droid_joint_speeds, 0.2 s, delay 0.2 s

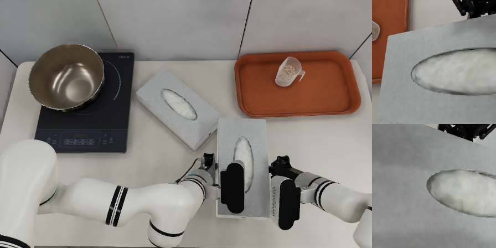R joints 17 71 -135 -117 -143 -48 151, 327 -197 117, 44 28 -85, 89 0 46, 0. L joints -71 -107 155 97 -29 -70 -20, 334 -50 119, 46 -27 -85, -88 -1 -47, 0. Camera 158 -1 858, 37 3 -93, 1 -100 -3

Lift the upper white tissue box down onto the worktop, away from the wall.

[-0.21, 0.14, -0.16, 0.33, -0.18, 0.38, -0.17, 1.00, 0.13, -0.31, 0.22, -0.37, 0.28, 0.16, -0.11, 1.00]
